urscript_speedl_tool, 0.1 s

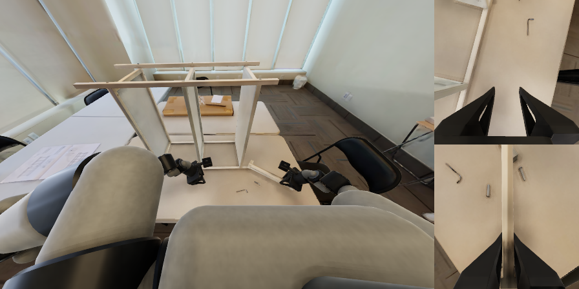R 348 608 315, -38 88 28, 57 -1 82, 16. L -77 575 318, 48 87 8, 25 -5 -97, 46. Base. Camera 678, 0 71 70, 100 0 0

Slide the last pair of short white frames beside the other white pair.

speedl(in_tool([0.146, -0.211, 0.165, 0.54, -0.02, -0.60]), a=5) # right
rq_move(255) # right
speedl(in_tool([0.221, 0.090, 0.080, -0.24, 0.06, 0.55]), a=5) # left
rq_move(126) # left
set_base([0.000, 0.000, 0.00])
